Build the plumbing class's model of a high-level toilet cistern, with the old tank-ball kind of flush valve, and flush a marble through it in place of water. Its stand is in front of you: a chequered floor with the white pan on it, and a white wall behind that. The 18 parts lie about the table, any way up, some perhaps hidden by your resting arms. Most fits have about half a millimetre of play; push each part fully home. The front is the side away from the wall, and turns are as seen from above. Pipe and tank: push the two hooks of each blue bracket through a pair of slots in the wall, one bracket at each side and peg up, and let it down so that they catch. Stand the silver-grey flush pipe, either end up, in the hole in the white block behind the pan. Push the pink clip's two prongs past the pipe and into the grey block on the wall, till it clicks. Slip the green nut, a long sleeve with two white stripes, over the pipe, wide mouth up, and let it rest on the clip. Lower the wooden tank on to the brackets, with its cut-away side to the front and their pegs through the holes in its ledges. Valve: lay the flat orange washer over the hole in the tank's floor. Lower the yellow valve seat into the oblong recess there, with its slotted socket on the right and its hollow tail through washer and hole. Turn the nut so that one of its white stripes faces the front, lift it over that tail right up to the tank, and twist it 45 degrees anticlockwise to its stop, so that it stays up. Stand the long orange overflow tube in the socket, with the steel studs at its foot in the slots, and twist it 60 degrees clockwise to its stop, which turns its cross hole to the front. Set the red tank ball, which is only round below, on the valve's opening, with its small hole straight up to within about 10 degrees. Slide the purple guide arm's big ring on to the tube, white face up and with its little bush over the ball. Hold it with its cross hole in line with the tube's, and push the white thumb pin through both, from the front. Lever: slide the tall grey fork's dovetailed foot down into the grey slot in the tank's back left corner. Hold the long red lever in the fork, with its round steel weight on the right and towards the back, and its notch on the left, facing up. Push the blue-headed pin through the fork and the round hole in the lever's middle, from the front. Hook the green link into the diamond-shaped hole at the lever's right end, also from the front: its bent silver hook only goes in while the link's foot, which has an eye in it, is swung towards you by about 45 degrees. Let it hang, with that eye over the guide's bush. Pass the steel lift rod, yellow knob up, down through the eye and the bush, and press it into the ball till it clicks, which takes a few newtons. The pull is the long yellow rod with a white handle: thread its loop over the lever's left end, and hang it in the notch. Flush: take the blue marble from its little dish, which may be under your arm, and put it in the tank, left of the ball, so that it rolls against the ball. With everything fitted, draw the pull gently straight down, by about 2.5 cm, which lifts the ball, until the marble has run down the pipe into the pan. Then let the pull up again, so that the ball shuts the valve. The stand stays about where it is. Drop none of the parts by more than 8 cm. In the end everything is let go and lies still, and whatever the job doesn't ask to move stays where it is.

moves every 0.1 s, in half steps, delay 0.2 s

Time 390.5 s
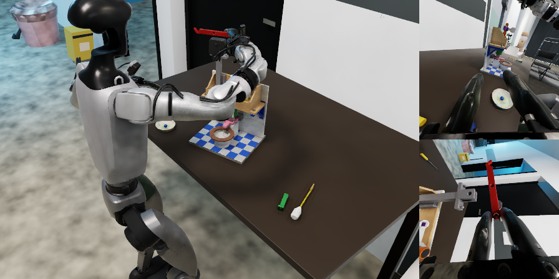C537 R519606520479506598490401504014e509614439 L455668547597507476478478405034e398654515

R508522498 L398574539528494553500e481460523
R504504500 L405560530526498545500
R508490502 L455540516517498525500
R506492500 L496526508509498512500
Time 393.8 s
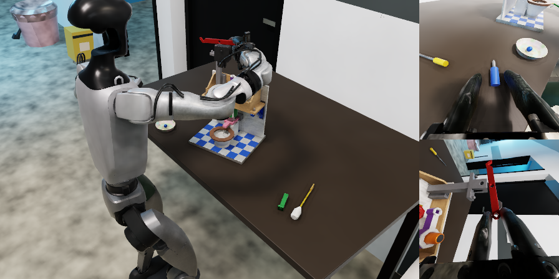C537 R522611519480511597489401508014e508614440 L447694555586550488491492401038e401652520

hold
L500500500500500500461
L502500500500500500461
L502500500500500500477
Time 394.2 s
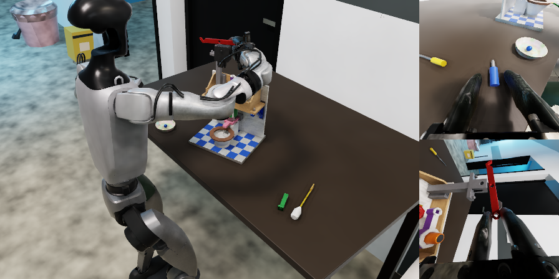C537 R522611519480511597489401508014e508614440 L447694555585551488490492401031e401652520

L500500500500500500486
L500500500500500500486
L500500500500500500486
hold
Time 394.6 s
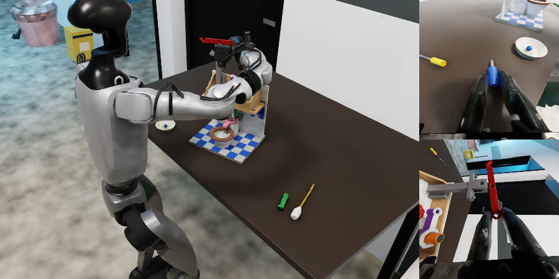C537 R522611519480511597489401508014e508614440 L447694555585551488490492401014e401652520

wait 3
L500488500
L500476500
L500448502
L502424506
L498412500501496488490
L494408494503494478490
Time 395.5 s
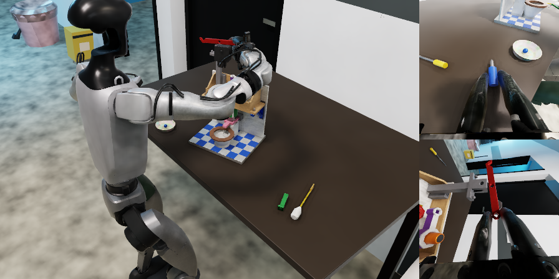C537 R522611519480511597489401508014e508614440 L446690554584552487490492401014e397650519

L513380487504488462490
L537352482506484448490
L567340479503476434490
L581342482497470428490
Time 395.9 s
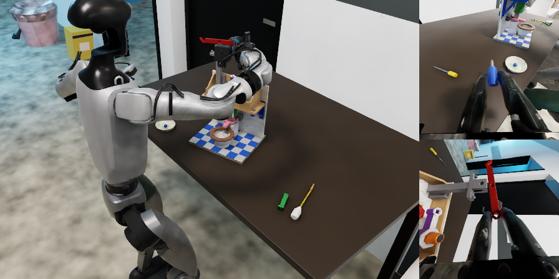C537 R522611519480511597489401508014e508614440 L446674552591541492494493400014e389646515

L580350490489464426490
L574356497481460427490
L560368501471458429490
L550380500463460432490
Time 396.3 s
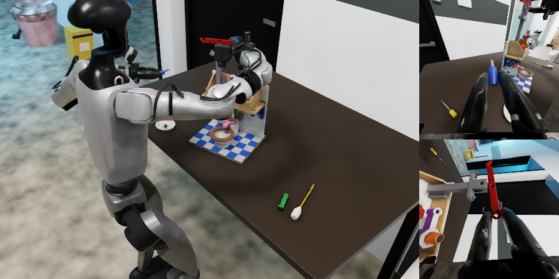C537 R522611519480511597489401508014e508614440 L460648550599499512511490401014e389651508

L540396496455466434490
L536404492449472436490
L535418482441484439490
L537426474437492441490
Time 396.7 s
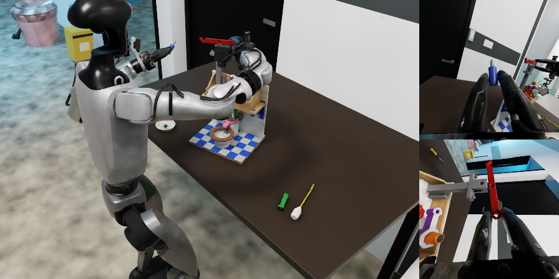C537 R522611519480511597489401508014e508614440 L469627552584464541526459412014e401661504

L542438458434506447490
L548444446432516451490
L555458429436530461490
Re500500502 L540478446461524478490e557494483
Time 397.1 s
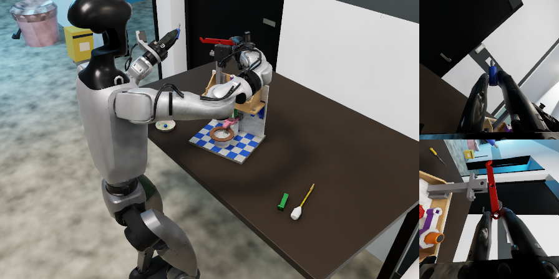C537 R522611519480511597489401508014e508614440 L475614549566456561512426433014e419667501

Re500500502 L521494469486514493490e510496506
L530488459477518489490
Re500500502 L526488463477518487490e532492491
Re500500502 L519490471486512491490e516494501
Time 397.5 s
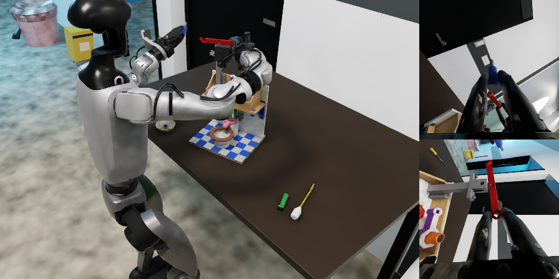C537 R522611519480511597489401508014e508614440 L482609541566463565492410457014e431666498

Re500500502 L505498488e493500518
L528494451482522493490
Re500498502 L528494453482520493490e525494487
Re500498502 L518492465490514494490e514494499
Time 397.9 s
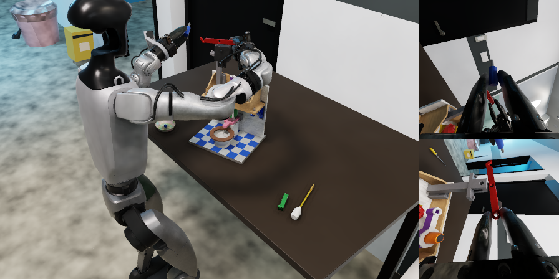C537 R522611519480510598489401508014e508614440 L484608538568465565485407465014e434665499

Re500500502 L507496486e497498518
L528494453482522493490
Re500498502 L528496453482522493490e527492485
Re500498502 L520496465488514497490e516494497
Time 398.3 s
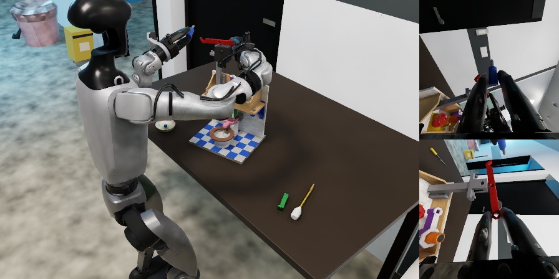C537 R522611519480511597489401509014e508614440 L487608532572469562480405475014e437664499

Re500500502 L507498486e501496518
Re500500502 L506496490e499496520
L524510455486518499490
Re500500502 L524510457486518499490e511498483
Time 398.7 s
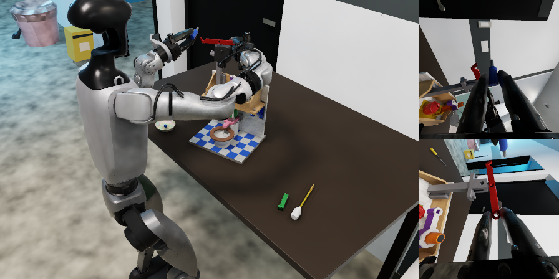C537 R522611519480511597489401508014e508614440 L490607528575471559477404483014e439663498

Re500500502 L517506469492512498490e506498500
Re500500502 L506502492e499496522
L522510457486516501490
Re500500502 L522508459486516501490e513496487
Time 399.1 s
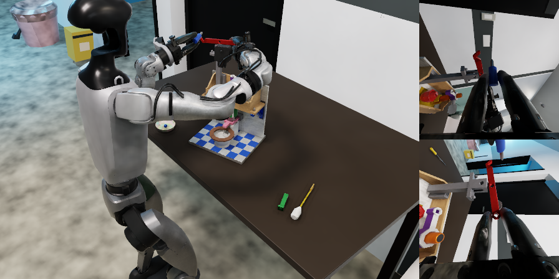C537 R522611519480510598489401508014e508614440 L493608524579474555475404491014e440663498

Re500500502 L515504469492510500490e510494500
L515518469492508502490
Re500500502 L513518473490508502490e500502496
Re500500502 L509512482494506500490e500498506
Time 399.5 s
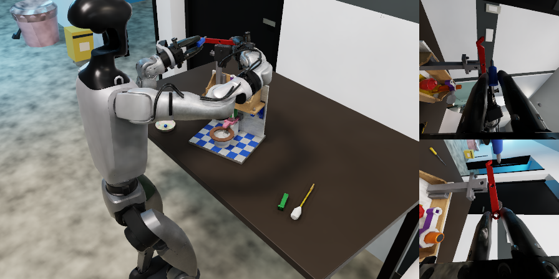C537 R522611519480511598489401508014e508614440 L496610518583478552475403498014e441663498

L513520473490508502490
Re500498502 L513520475490508502490e500500496
Re500498502 L507512482494504500490e502498504
L505516486496502502490
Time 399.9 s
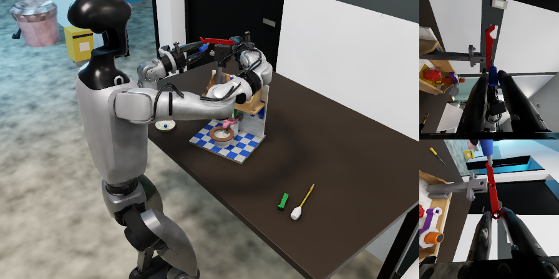C537 R522611519480510598489401508014e508614440 L498614514585482549477403505014e441663497

Re500498502 L503512488e500500506
L507522486494502502490
L510514496
L510508506
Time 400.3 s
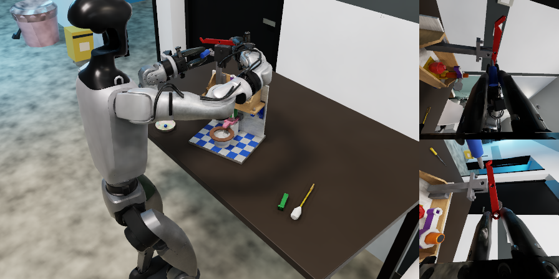C537 R522611519480511597489401508014e508614440 L499616512586485548478403509014e440663497

L508500506
L504500502
hold
hold
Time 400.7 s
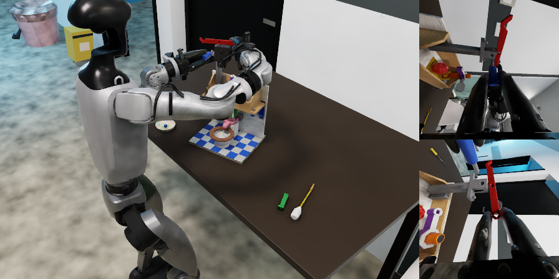C537 R522611519480511597489401509014e508614440 L500618513586486548479403510014e440663498

hold
hold
L502498496
hold
hold
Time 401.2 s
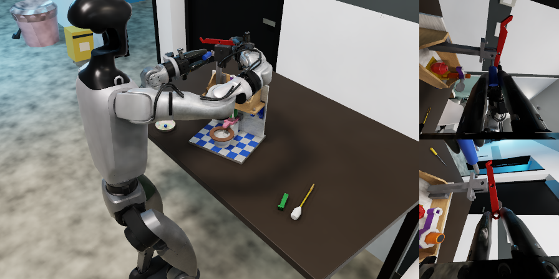C537 R522611519480511597489401509014e508614440 L500618513586486548478403510014e440663498

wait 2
R498500496504500498490
R496500494506500498490
R498504496
hold
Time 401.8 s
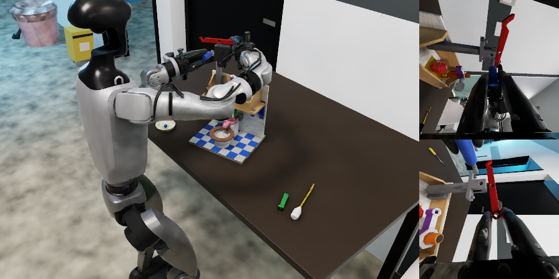C537 R522611519480510598489401507014e509614440 L500618513587486548478403510014e440663498

hold
hold
hold
hold
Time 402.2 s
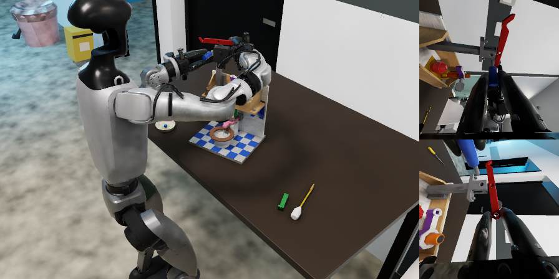C537 R521611519480508598488401506014e509614439 L500618513587486548478403510014e440663498

hold
hold
hold
hold
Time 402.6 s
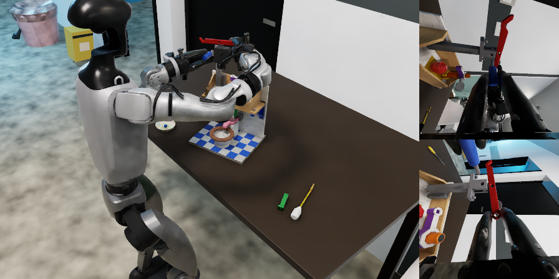C537 R521611518481508598488401506014e509615439 L500618513587486548478403510014e440663498

R498502500
R498506500
R498510500
R500514500
R500518500
R500522500
R500526500
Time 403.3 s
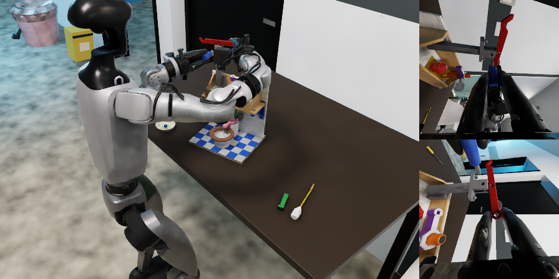C537 R521612519480506598488401504014e509616439 L500618513587486548478403510014e440663498

R500528502
R500530502494502498490
R500528500492502498490
R500524500492500498490
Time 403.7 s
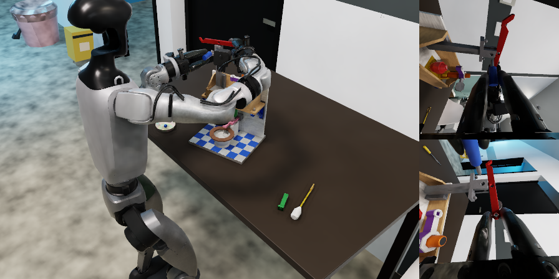C537 R521612519480504598489401501014e509616438 L500618513587486548478403510014e440663498

R500500500500500500490
hold
hold
R500508500
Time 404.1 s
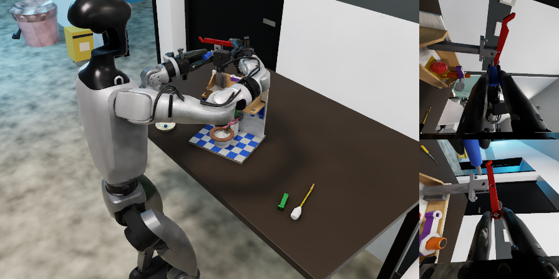C537 R521612519481502598489401500014e509617438 L500618513587486548478403510014e440663498

R500508500
R500506500
R500504498
R498500500488500497490
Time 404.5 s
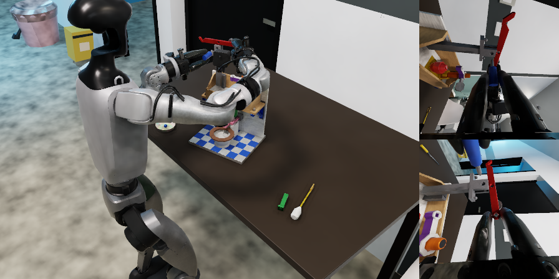C537 R521612519481502598489401500014e509617438 L500618513587486548478403510014e440663498

R496494500480500495490
R498496500484500495490
hold
R500490498
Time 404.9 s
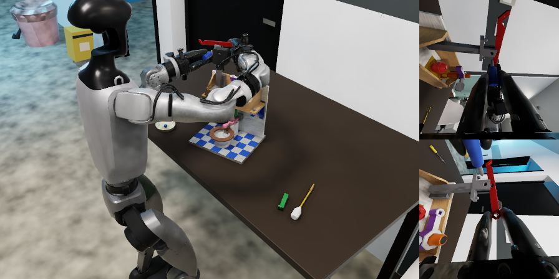C537 R521613519481511598486401509014e509615438 L500618513587486548478403510014e440663498

R498488500
R498486500
R500490500
R500492500
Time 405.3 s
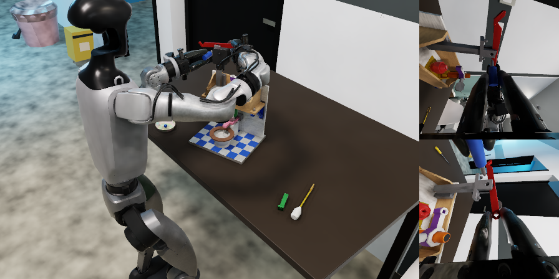C537 R521613519481513597486402511014e509615438 L500618513587486548478403510014e440663498

R500496500
hold
hold
hold
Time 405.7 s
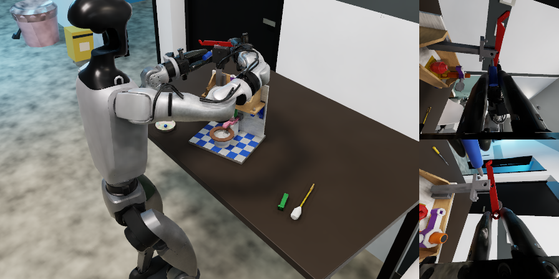C537 R521612519481512597486401509014e509615438 L500618513587486548478403510014e440663498

hold
R500506500
R500510500502502502490
R502516498
R502522498502502502490
R502518500
R502516500
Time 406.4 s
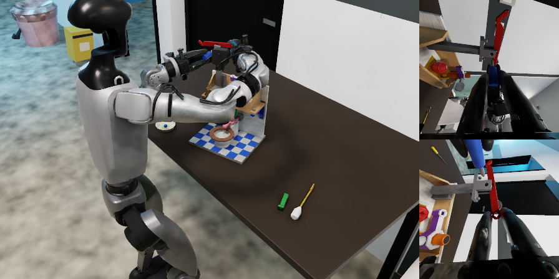C537 R521613519482510598488401508014e509615438 L500618513587486548478403510014e440663498

R500508500
R500508500
R500504500
R500504500
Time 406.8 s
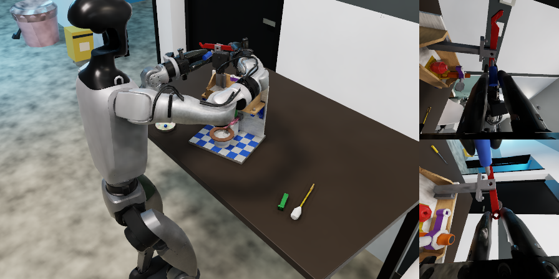C537 R521615519482510598488401507014e509617437 L500618513587486548478403510014e440663498

R500504500
R500504500
hold
hold
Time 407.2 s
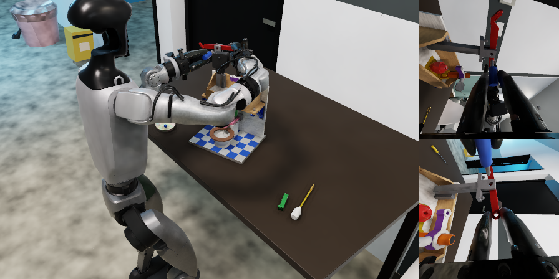C537 R521615519482509598488401507014e509617437 L500618513587486548478403510014e440663498

hold
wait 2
R500504500
R500506500498500498490
R500502500
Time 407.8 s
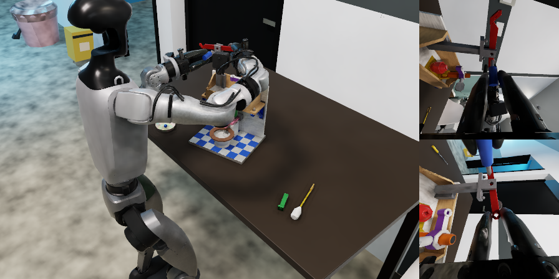C537 R521616519482510598488401508014e509617437 L500618513587486548478403510014e440663498

R500498500
hold
hold
hold
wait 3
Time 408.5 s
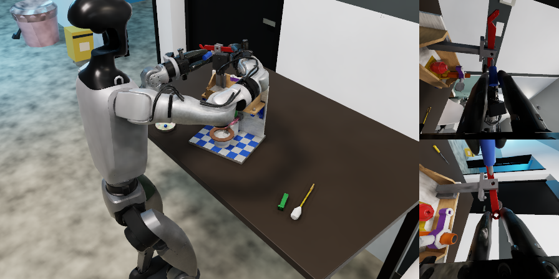C537 R521616518482511598487401508014e509617437 L500618513587486548478403510014e440663498

hold
hold
R500498500
R498498500504500500490
R500498500
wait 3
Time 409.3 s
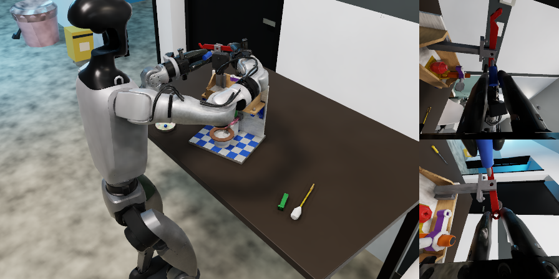C537 R521616519482509598487401507014e509617437 L500618513587486548478403510014e440663498

hold
hold
hold
hold
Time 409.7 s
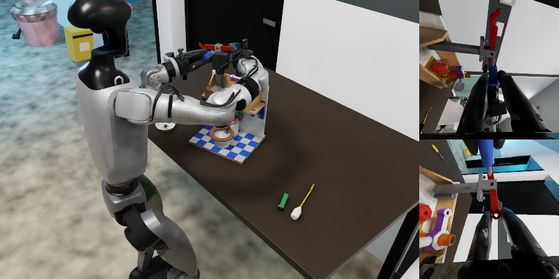C537 R521616519482509598487401507014e509617437 L500618513587486548478403510014e440663498

L502500506498502500490
L506498510498504498490
L509498514
L509496514498504496490
L509498514498504496490
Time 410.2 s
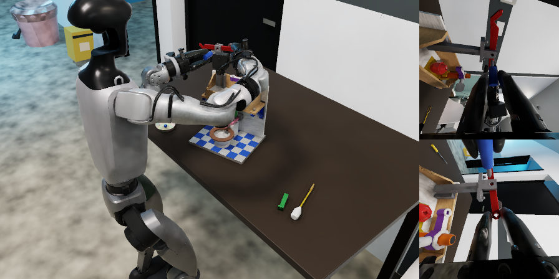C537 R521616519482509598487401507014e509617437 L501618514587486547478403510014e440663499

L509498514498504494490
L504498510
L502498506
L500498504
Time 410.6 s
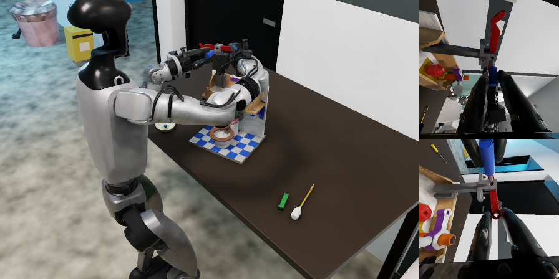C537 R521616519482509598487401507014e509617437 L503618515588484545477404512014e440663501

hold
hold
hold
hold
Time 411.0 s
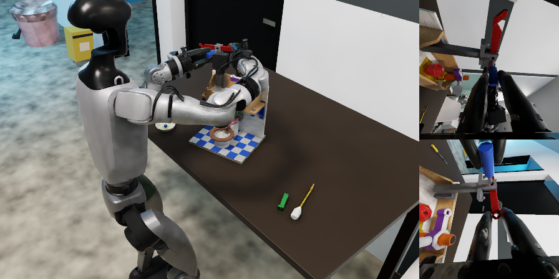C537 R521616519482509598487401507014e509617437 L503618516588484544476404513014e440663502

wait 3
L500498502
L502498506
L504500508
L508500510
L509500512
L507500512
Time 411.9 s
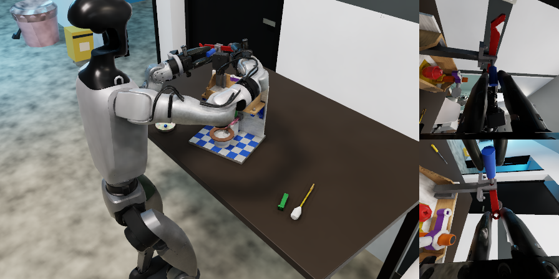C537 R521616519482509598487401507014e509617437 L503617517588484545476404512014e440662503

L507500512
L509500512
L509500512
L509500512
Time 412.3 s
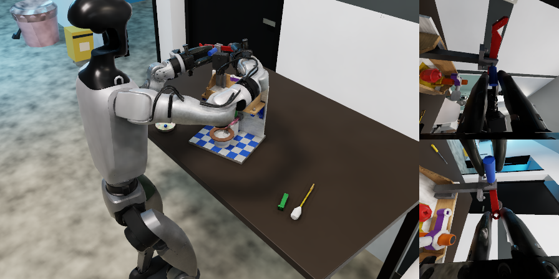C537 R521616519482509598487401507014e509617437 L505617519588484545476404513014e440662504

L509500512
L506500508
hold
hold
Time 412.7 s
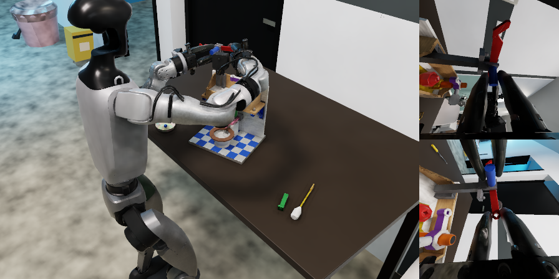C537 R521616519482509598487401507014e509617437 L506617521588484545475404513014e441661505

hold
hold
R498500500500498500530 L500500500502500500530
R498500500500498500530 L498500502502500500530
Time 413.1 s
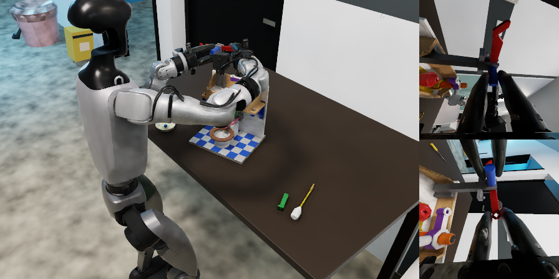C537 R521616519483509598487401507014e509617437 L506617521588484544476404513014e441661505

R500500502498500500522 L500500500500502500522
R500500504500500500505
hold
hold
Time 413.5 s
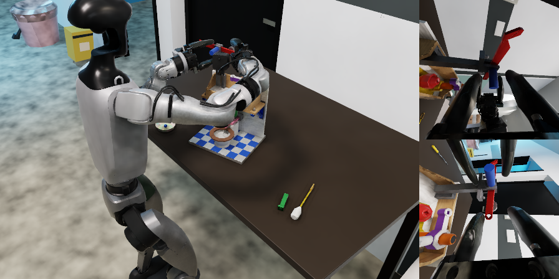C537 R521616518481509598487401507042e509617437 L506617522588484544476404513043e440661506

hold
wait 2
R501500488 L488502495
R503498476 L477504489
R506498466 L469506485
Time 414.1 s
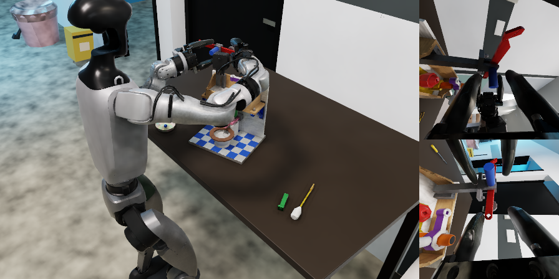C537 R521616519482509598487401506043e509617437 L506617521588484544476404513043e440661506

R506496462 L465504484
R506494460 L463504484
R506494460 L463502484
R533500473500514506500 L475500489
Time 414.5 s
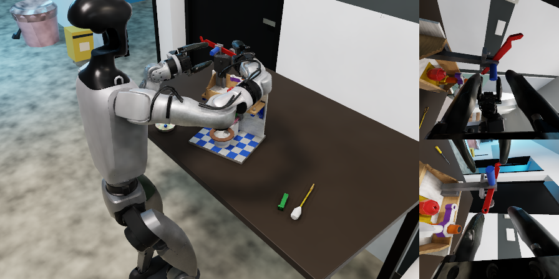C537 R522616513482509598486401507043e509617433 L501619519589484543476404514043e437663504

R559508483499530512500 L488500495
R599522480497550524500
R627532470495564532500
R634544454494568538500
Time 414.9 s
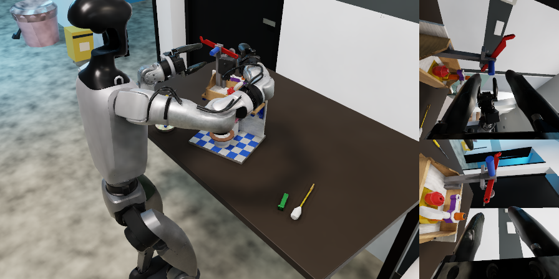C537 R529616509492509599491401509043e508617429 L498619517589484543476404513043e434664503

R630552442492568540500
R617564427490566542500
R608570417490564544500
R592578406490560548500
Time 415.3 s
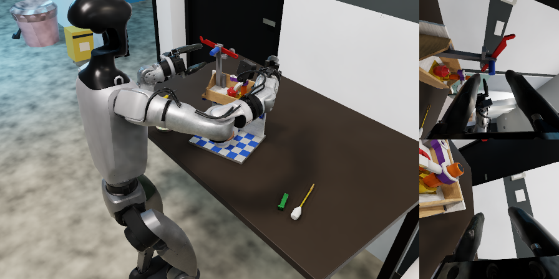C537 R550624501528516595517402511043e507619425 L497619517588484544476404513043e434664503

R580584398490558552500
R561588389490556554500
R547588388492554554500
R529592385495554556500e487516471
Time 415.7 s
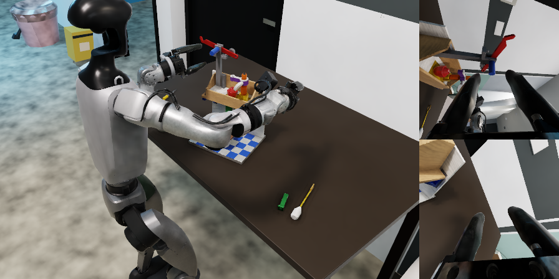C537 R566639485553534578548413505043e506621420 L497619517588484544476404513043e434664503

R517594385497552558500e487516475
R501588384499552560500
R487584386499550560500
R467588383501552564500
